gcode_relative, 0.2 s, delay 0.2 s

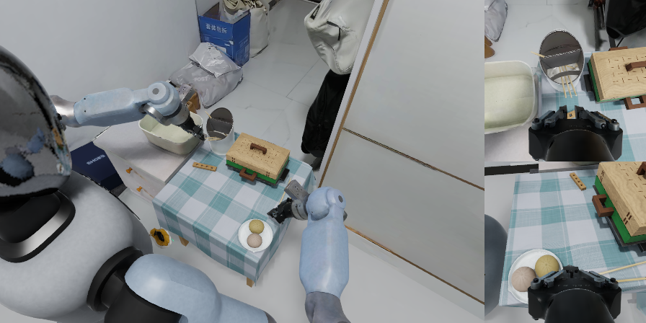R 462 -196 59, 7 56 -82, 99 -13 0, 1. L 554 150 176, 40 -5 -91, -9 -100 1, 16. Camera -26 -387 1001, 53 33 -78, 52 -86 0

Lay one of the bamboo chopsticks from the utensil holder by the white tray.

T2 G91 G1 X4.9 Y-4.6 Z-0.8 A-0.1 B0.5 C0.5 S15.0
